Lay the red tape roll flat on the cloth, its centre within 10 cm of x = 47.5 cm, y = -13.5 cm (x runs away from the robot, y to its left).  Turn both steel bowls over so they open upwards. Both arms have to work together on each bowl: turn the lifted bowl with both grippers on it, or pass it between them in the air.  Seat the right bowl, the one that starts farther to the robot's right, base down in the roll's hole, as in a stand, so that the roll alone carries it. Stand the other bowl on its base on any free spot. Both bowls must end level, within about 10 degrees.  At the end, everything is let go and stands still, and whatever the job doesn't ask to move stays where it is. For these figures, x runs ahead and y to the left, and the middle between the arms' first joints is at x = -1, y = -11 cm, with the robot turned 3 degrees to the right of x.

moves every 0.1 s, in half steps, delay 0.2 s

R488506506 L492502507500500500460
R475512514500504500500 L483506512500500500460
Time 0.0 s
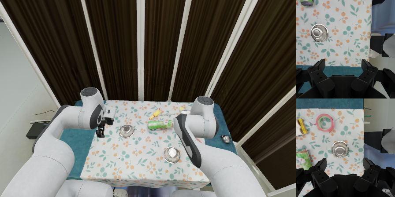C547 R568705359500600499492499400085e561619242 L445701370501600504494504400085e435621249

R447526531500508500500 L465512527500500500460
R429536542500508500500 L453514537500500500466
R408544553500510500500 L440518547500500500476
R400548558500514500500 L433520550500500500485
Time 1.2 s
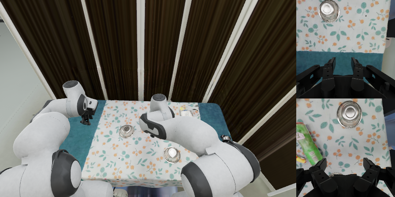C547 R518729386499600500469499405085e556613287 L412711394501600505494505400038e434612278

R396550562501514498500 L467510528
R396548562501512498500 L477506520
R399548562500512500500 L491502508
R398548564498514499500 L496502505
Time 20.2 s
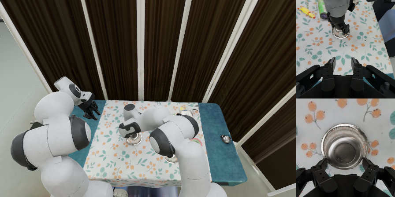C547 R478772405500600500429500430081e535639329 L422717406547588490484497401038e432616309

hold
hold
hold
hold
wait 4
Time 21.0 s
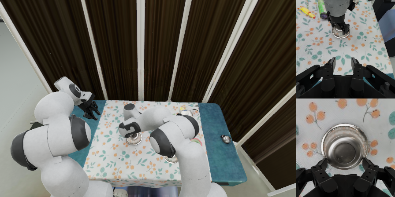C547 R478771405500600500429500430081e535638329 L422717406547588490484497401038e432616309

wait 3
R500494500 L504500501498502496500
R500486500 L510502503498502493500
R501468498 L522502507496504485500
R502454497498500503490 L530502507496504479500
R504444495492504514490 L538502509493506472500
R508444496488508523490 L542502511493506470500
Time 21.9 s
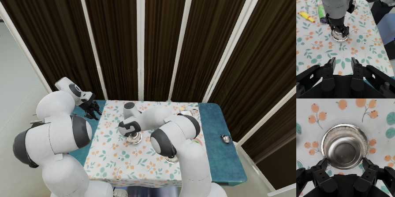C547 R478767405499600500429499430081e536637328 L426717407553584487482496402038e432617312

R512448497481512536490 L545504513492506467500
R509450492478514543490 L545504513491506468500
R507450490476514549490 L543502512491506468500
R509450492475514551490 L545500513491508468500
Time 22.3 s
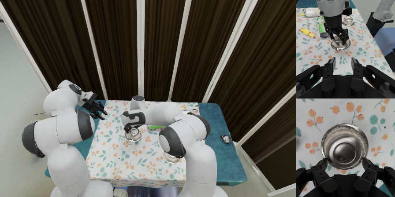C547 R479756405479597490426477437081e545632326 L435718408569569480478495403038e431621321

R507448490473514552490 L543500512492508467500
R508448493475516551490 L543500512494506468500
R508448493476516549490 L543502512493506470500
R505450494476516549490 L544500511493506470500
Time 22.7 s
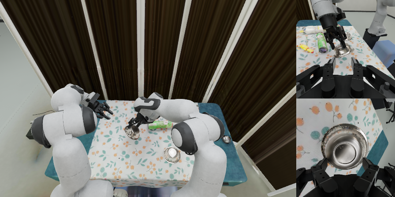C547 R481744404443579477435440453081e557630327 L445719410582550473471495404038e429627332

R508452493473516550490 L545502513492506467500
R509452494473516550490 L542502514492506467500
R509452494476516549490 L540500513491506468500
R508452496476516549490 L542500514493506470500
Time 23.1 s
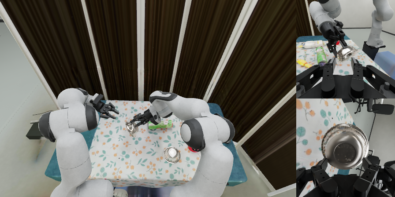C547 R482734403419552473455415472081e566631328 L454719411589531467467496406038e428633339

R506458495478514543490 L537500510493506472500
R508464496480512537490 L530502510494506475500
R504476495485508524490 L528498503498502486500
R501484496491506516490 L529496494500500493500
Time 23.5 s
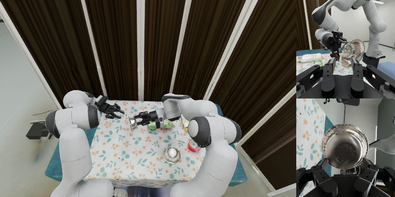C547 R485722402403511478490401494080e575635332 L464720413592507461461498408038e426643348

R500496497496502505490 L546494482
L561498478499500494500
R501504498 L560504480
R500504497 L546502485
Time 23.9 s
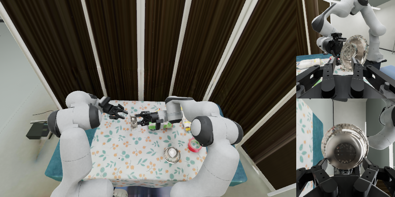C547 R485719402402499482501400500080e578636332 L470719412592502460460499408038e427644349

R500504497 L523498492
R500504497 L514496495
L507500498501500498462
L506502499501500498462
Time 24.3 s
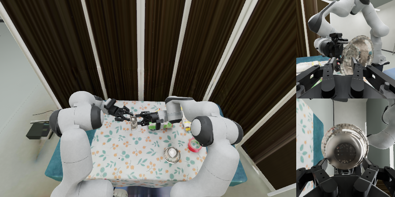C547 R485719402402500481500400500080e578636332 L480719408592501460460500408038e430641347

L502500501500500500466
L502500501500500500475
L500500500500500500485
L500498500500500497491
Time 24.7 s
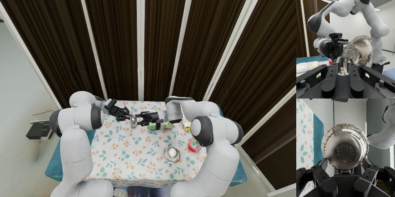C547 R485720402402500481500400500080e578636332 L481720408592501460460500408012e431641347

L500498500500500497491
L500498500500500500491
hold
hold
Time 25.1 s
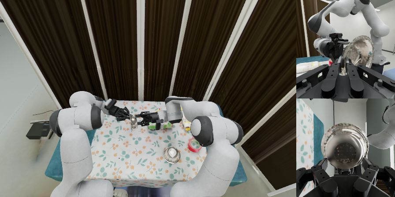C547 R485719402402500481500400500080e578636332 L481720408592500460460500408009e431641347

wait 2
R500502500500500500514
R502502501
R513502502 L494502498
R524500505 L487504498499498502491
R549502504501498498500 L475512496491494508491
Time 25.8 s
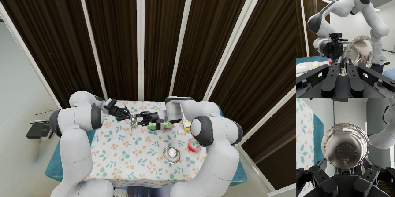C547 R485720402402500481500400500085e578636332 L481719408592501460460500408009e431640347

R568504503504496495500 L469520492485490516491
R592514494510492483460 L467530488480484527491
R604520485515490474460 L468536486475480534491
R612528474520486463460 L471540486473478537491
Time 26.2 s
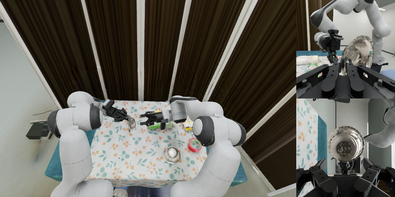C547 R494721403402503481498400499085e580636332 L477722407593504463464492407009e430639346

R615538463524482458466 L472542487471478538491
R615546459526480452475 L472546487470478540491
R614546460526482452484 L471544486470478540491
R616546462526482452493 L471544486470480540491
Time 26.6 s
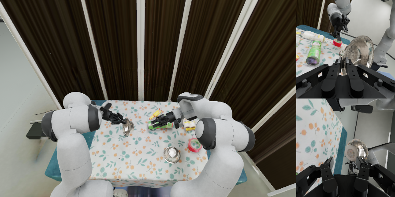C547 R520729398410536473469407480049e580629323 L469731404593526476488461409009e432631338

R617546460525482454500 L471544486470480540491
R616548462525482454500 L471544486470478540491
R616548462526482452500 L469544484470478540491
R616546462526482452500 L469544484469478539491
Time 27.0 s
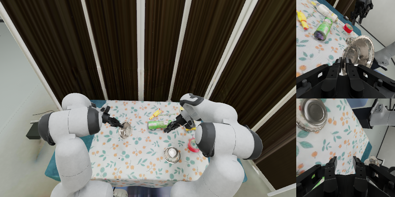C547 R545739391433569473444429457038e576622313 L463741402585549482517441421009e434626331

R617546460526482452500 L468544486469480539491
R619546461526482452500 L468544486470480540491
R619548461527482450500 L468542486470480540491
R603540465524484458500 L472536487474482535491
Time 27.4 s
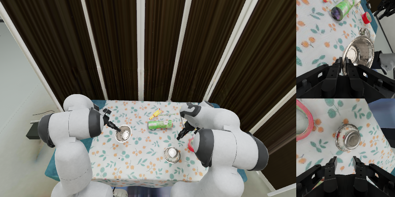C547 R570748384465592483431463437038e571617303 L456750399571568481547434441009e437624328

R591536468520486463500 L474534488477484530491
R564524481514490475500 L479524492483488522491
R544516488509496482500 L486516495489494514491
R518504493503498492500 L494506498495498506491
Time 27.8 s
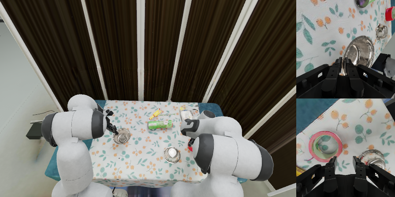C547 R591756377495600497433494426038e569615297 L451757396556579475569439460009e440624328

R507500498 L494504501
L496504499
L497504500
hold
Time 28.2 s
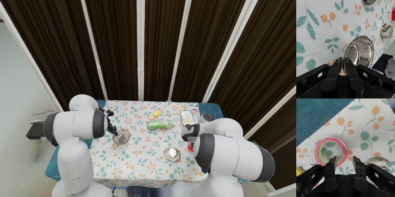C547 R594758377500600500434500425038e570615296 L450758396552581474572441464009e441624329

hold
hold
hold
hold
hold
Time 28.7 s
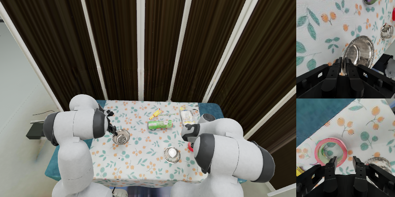C547 R594757376500600500434500425038e570615297 L450759396552581474573441464009e441625329

R500514500 L499518502
R501526498 L499534502501500498491
R503550500 L500556503
R503562500 L502562504
R503558500 L502544504
R503546502 L502524504
